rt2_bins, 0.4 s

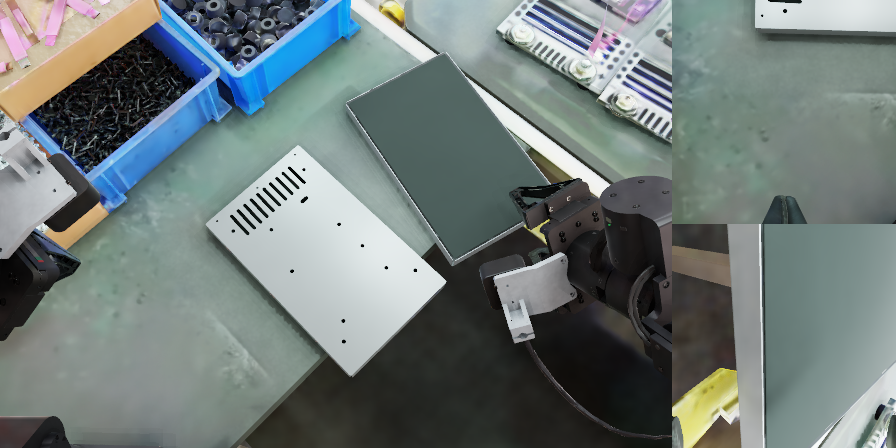R 262 -164 42, 63 40 -67, 56 36 74, 78. L 168 263 192, 31 -29 -90, -69 -72 0, 0. Camera -4 -1 697, 38 6 -92, 2 -100 -6

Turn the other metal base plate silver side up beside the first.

0 128 128 128 128 128 128 52 128 128 128 128 128 128 255
